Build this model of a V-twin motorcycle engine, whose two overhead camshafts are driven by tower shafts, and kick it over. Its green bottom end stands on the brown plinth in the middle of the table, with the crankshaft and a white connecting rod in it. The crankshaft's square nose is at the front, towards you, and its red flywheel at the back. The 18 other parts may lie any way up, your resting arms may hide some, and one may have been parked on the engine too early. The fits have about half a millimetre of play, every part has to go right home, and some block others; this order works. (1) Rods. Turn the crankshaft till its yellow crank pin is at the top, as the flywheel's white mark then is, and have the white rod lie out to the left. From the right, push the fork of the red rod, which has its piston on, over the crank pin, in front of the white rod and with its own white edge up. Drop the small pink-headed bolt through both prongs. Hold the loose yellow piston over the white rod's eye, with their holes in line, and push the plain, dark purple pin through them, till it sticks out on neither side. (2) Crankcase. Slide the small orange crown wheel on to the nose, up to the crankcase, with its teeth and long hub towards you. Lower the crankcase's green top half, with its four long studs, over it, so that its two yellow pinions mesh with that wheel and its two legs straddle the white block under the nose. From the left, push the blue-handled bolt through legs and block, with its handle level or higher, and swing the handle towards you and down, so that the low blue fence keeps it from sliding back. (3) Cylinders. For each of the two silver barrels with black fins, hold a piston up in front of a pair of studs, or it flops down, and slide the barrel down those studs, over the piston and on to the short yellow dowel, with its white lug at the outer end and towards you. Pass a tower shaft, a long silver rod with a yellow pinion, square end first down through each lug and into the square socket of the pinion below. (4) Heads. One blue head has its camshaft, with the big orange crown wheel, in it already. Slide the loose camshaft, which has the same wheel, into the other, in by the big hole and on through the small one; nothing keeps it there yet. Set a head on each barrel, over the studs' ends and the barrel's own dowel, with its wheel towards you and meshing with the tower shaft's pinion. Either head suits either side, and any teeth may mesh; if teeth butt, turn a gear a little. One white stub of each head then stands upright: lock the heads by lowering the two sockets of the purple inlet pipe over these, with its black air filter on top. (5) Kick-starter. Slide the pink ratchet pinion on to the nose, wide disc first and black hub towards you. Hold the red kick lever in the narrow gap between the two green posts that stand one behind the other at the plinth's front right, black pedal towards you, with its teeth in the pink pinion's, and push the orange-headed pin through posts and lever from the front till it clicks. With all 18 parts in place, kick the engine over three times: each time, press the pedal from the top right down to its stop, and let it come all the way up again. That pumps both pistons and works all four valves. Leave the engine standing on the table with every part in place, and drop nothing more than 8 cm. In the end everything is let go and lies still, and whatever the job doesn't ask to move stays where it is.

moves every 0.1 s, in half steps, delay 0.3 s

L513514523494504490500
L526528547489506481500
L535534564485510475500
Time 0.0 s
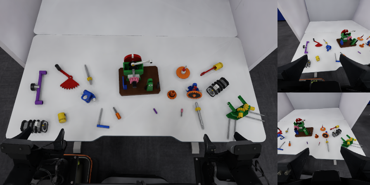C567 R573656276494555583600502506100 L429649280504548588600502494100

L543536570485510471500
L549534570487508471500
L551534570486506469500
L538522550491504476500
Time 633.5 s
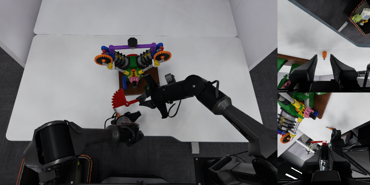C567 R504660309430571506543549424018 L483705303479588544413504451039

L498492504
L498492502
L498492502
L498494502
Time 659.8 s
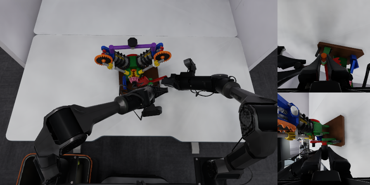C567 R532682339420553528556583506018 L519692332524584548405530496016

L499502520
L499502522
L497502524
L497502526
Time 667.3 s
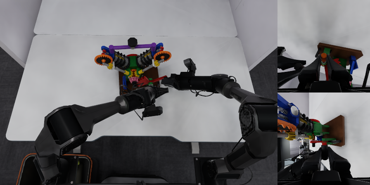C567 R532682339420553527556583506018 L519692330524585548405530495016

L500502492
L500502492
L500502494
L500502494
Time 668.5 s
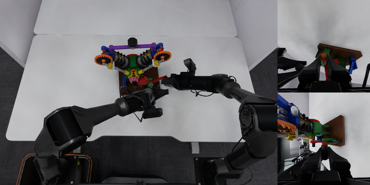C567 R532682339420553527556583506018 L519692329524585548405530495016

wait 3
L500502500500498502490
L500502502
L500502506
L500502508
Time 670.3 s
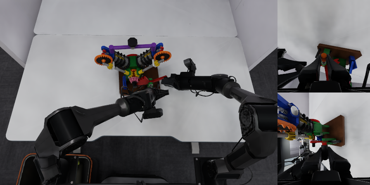C567 R532682339420553527556583506018 L519692329523585548404528495016

L497500518
L497500520
L497500524
L497500526
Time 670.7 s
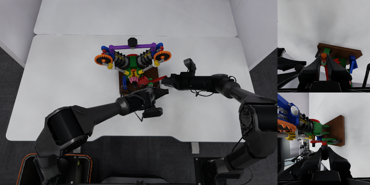C567 R532682339420553527556583506018 L519692330523585548404528496016

L497500528
L497500526
L497500524
L497500522
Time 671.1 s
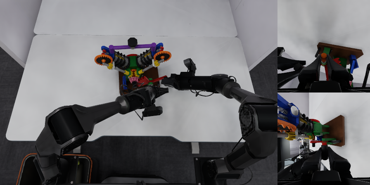C567 R532682339420553527556583506018 L519692332523585548404528495016

L497500522
L497500522
L497500524
L497500526
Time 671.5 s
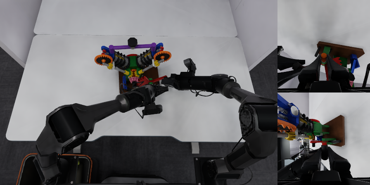C567 R532682339420553527556583506018 L519692333523585548404528495016

L497500526
L497500526
L497500524
L497500522
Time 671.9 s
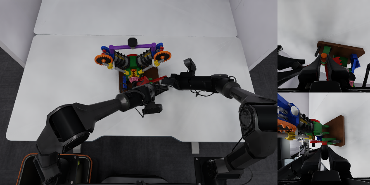C567 R532682339420553527556583506018 L519692334522585548404528495016

L497500524
L497500526
L497500528
L497500528
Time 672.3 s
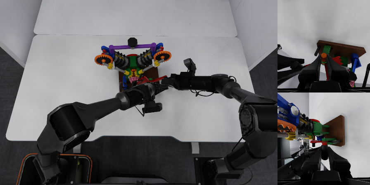C567 R532682339420553527556583506018 L519692335522585547404528495016

L497502530
L495502530
L495502530
L497502528
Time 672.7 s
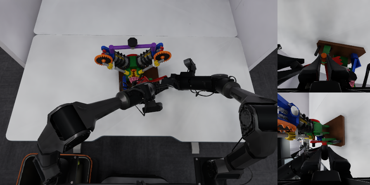C567 R532682339420553527556583506018 L519692335522586547404528494016

L497502528
L495500530
L495502530
L497502528
L497502530
L497502524
L497500522
L497500518
L497500514
L496500510
L496500506504498500490
L496500506
L496500506
L494500508
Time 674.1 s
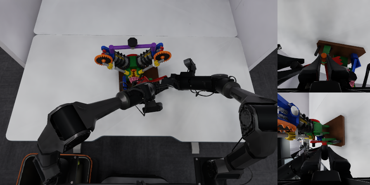C567 R532682339420553527556583506018 L519692335522585547404528494016

L495500512
L495500514
L495500514
L495498516
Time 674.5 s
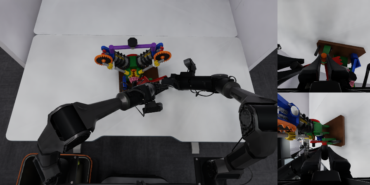C567 R532682339419553527556583506018 L519692335522585548404528494016

L495498520
L495498522
L495498524
L495498526
L495498528
L495498528
L493498528
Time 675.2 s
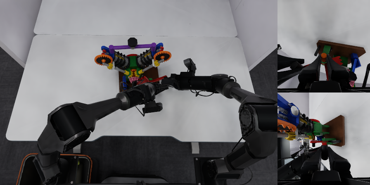C567 R532682339419553527556583506018 L519692335522585547404528494016

L495498526
L495498526
L495498528
L493498526
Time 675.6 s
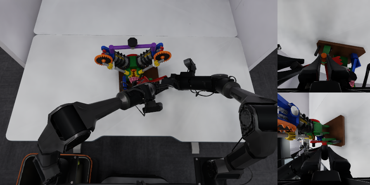C567 R532682339419553527556583506018 L519692335521586547404527494016

L495498526
L495498526
L495498522
L495498518
L495500514
L495500512
L494500508
L494500504
L494500506
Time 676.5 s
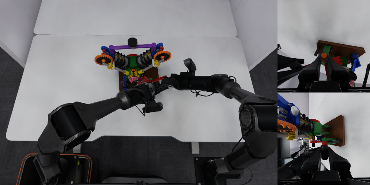C567 R532682339419553527556583506018 L519692335521586547404527494016

L494500506
L494500508
L494500510
L495500512502500502490
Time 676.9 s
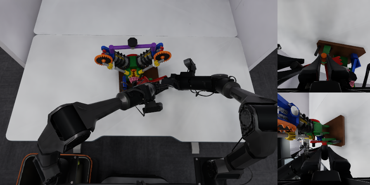C567 R532682339419553527556583506018 L519692335522585547404528494016

L493500516
L493500518
L493500520
L493500522
L493498524
L493498526
L493498528
L493498530
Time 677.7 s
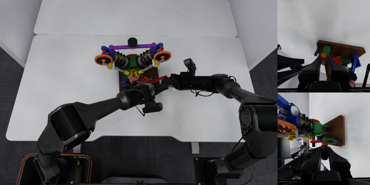C567 R532682339419553527556583506018 L519692335521586547404527494016

L492498532
L492500532
L492500532
L492500532
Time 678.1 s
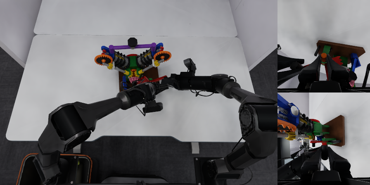C567 R532682339419553527556583506018 L519692335521586547404527494016

L492498532506498498490
L494500532
L494500532
L492500532
L492500532
L493500524
L495500520504498500490
L497500514
L496500508502500500490
L498502504
L498502502
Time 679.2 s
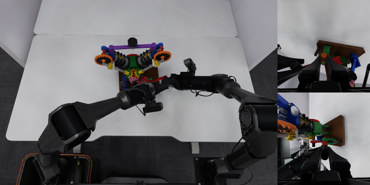C567 R532682339420553527556583506018 L519692335521586547404527493016

R500500500500500500522 L496502502500500502523
R498500500500500500522 L496502502500500502523
R498500500500500500517 L498500504500500500517
L498500502
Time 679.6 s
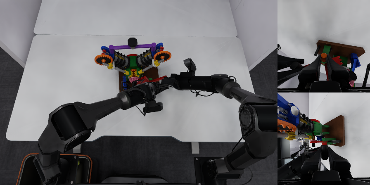C567 R532682339419553527556583506022 L519692335521586547404527493020

hold
hold
hold
hold
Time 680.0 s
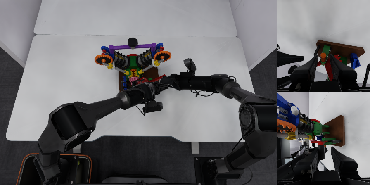C567 R531682339419553527556583506038 L518692335520586547404527493037

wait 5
L496484490
L491468480
L489454477498494494500
L489446479494488490500
R526486491 L487450481487482483500
R549472482 L483454485483476477500
R529448477500502504500 L479462489481474475500
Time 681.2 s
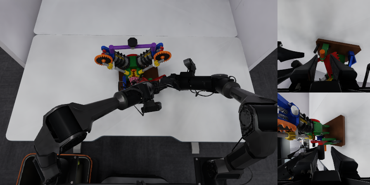C567 R531682339419552527556583506038 L516687333521586547405529491037

R499436472500502506500 L474468493483474477500
R473428471498502510500 L472472493483476479500
R473448475498500508500 L480480493487482485500
R463452478494500510461 L480478495489482483500
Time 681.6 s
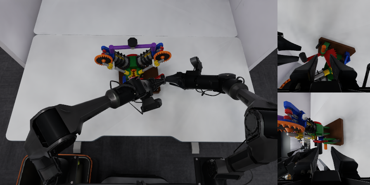C567 R536674338420551531555583506038 L514680332527587542411539476037

R451450482493502514461 L478478495487480481500
R441438485491504518477 L472474495487478479500
R458452494495504514500 L482476499491484482500
R458492508488504511500 L480476497491482480500
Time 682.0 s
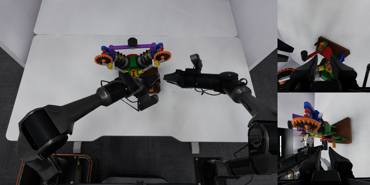C567 R530665335417547531550586504003 L509678331529587539417543465037

R451528518481502511500 L474474497489478477500
R449544522477500511500 L470474497487478477500
R465550520478500509500 L464470498485474473500
R479548517484500505500 L458468496485470471500
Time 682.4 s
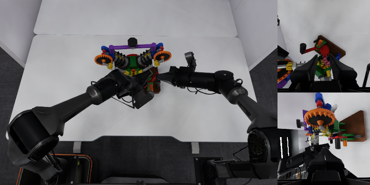C567 R521661335414542529543590499000 L505675330533587537426548453037

R491534512490500502500 L452466494482466467500
R494518506 L450464496482464465500
R498506504 L450466496482464465523
R498504502 L452468496484466467523
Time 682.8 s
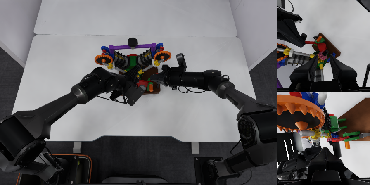C567 R516669337412541525540591489000 L497671329539585534443552437037

R498504500 L454470496484466467511
R498504500 L454470496484466467500
L454470496484466469500
L454472494484466469500
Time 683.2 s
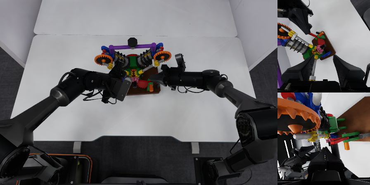C567 R516669338412541525540591488000 L488666329547581535466553422059

L455474490484466469500
L455476488484466467500
L455478486484466467500
L455478488484468465500
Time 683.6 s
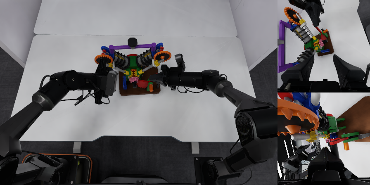C567 R516669338412542524540591489000 L479662329553576539492550414059

L457478486484468465500
L457478488484468465500
L457480486484468465500
L457482486484466465500
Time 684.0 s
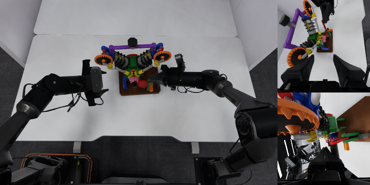C567 R516669338412541524540591489000 L470659328557569545519543411059

L457482486486466463500
L457482488486466463500
L459482488488468463500
L465484490488472465500
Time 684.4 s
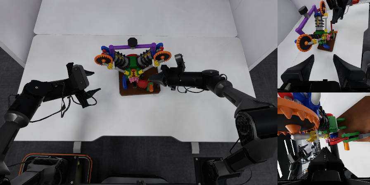C567 R516669338412541524540591489000 L462657327558562552543530415059

L478486491491478470500
L484486491493482474500
L486488493495486478500
L488488493495488480500
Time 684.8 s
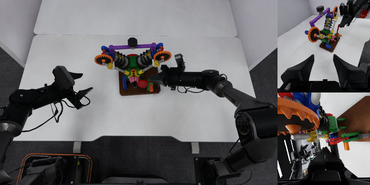C567 R516669338412541524540591489000 L454656326558556559562516423059

L490488492495488482500
L492488492495490482500
L496490494497492484500
L498492494497494486500
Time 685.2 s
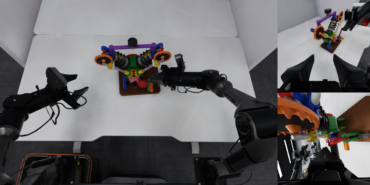C567 R516669338412541524540591489000 L450655325557553563570509429059

L498490496497494486500
L502490496498496490500
L506490496500500492500
L508492496500502494500
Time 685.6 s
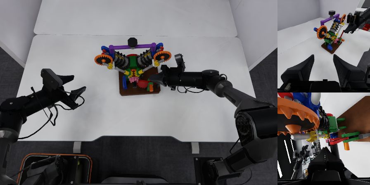C567 R516669338412541524540591489000 L448655325556551565574504433059

L508492496500502494500
L508494498
L508494498
L506494498
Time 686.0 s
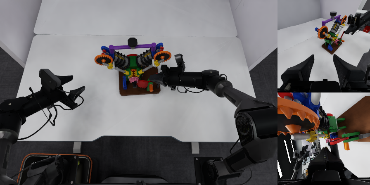C567 R516669338412541524540591489000 L448654325556550566575502434059

L504496498
hold
hold
hold
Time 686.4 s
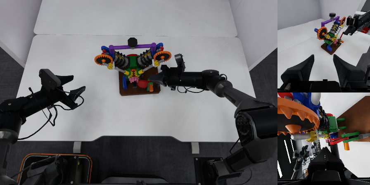C567 R516669338412541524540591489000 L449654325558549565574501433059

hold
R528512503
R554524505
R560528505
R560548499
R558566495
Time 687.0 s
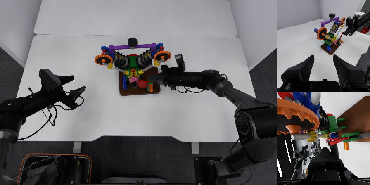C567 R519670339412540525538592489000 L449653324558549565574501433059

R550564494498498494500
R542580492496500492500
R534592490494500490500
R527592489492500492500
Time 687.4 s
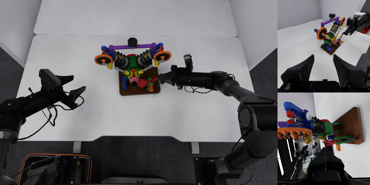C567 R527673340411537525536593492000 L449653324558549565574501433059

R517584489492502492500
R510568492494502494500
R508554496496502496500
R508542496496502496500
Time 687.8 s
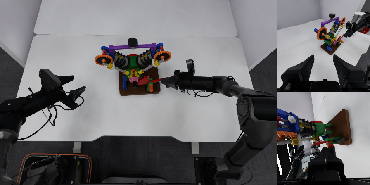C567 R531684340411539524538592491000 L449653324558549565574501433059

R506538494496502496500
R504536492496502496500
R502538492496502496500
R502538492494502494500
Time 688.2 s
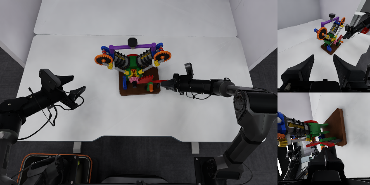C567 R531689340411539524538592492000 L449653324558549565574501433059

R502536492494502494500
R502534490494502494500
R500536490494502494500
R502532490494502494500
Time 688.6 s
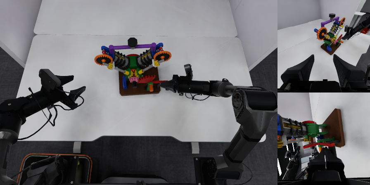C567 R530691340411538525538592492000 L449653324558549565574501433059

R502530490494502494500
R503530488492500494500
R503530488492500494500
R505528488492500494500
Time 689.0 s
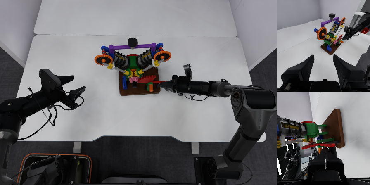C567 R530692341411538526537593493000 L449653324558549565574501433059

R505528488492500494500
R505528488492502494500
R505528488492502494500
R511494487492500492500
R517458487492500492500
R505428488494502494500
R490398490
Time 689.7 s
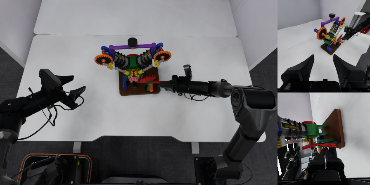C567 R530692341411538526537593492000 L449653324558549565574501433059

R464394494
R444400493
R446426495
R460448498
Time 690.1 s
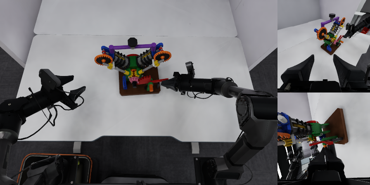C567 R529681339413542525540591487000 L449653324558549565574501433059

R472466501
R480470503
R482470505
R482468505
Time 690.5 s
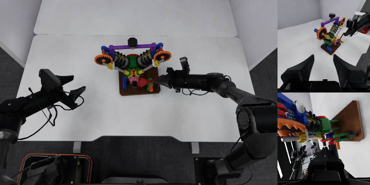C567 R521674337412542523540591487000 L449653324558549565574501433059

R482468505
R482468505
R488470505
R492472506
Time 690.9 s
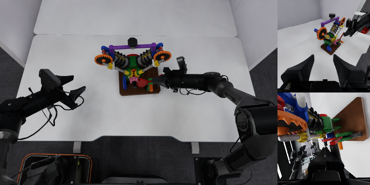C567 R518673337413543523541590487000 L449653324558549565574501433059

R496474506
R498474506
R498474506
R498476506
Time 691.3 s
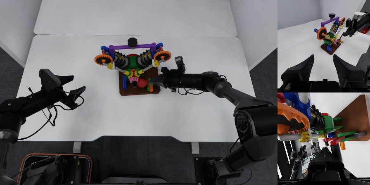C567 R517673337413543523541590487000 L449653324558549565574501433059

R498478506
R500486504
R500492502
hold
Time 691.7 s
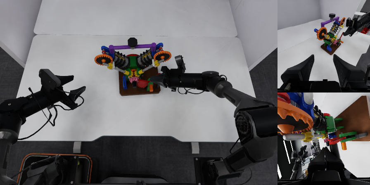C567 R517671338413542525540591489000 L449653324558549565574501433059

hold
hold
R528512503
R554524505
